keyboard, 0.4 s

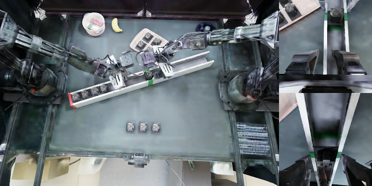R 51 733 325, -47 87 -16, 33 0 -95, 52. L -59 754 316, 54 82 18, 32 0 -95, 28. Camera 813, 0 96 30, 100 1 0

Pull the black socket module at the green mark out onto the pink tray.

R> s1 x27 L> a1 x28
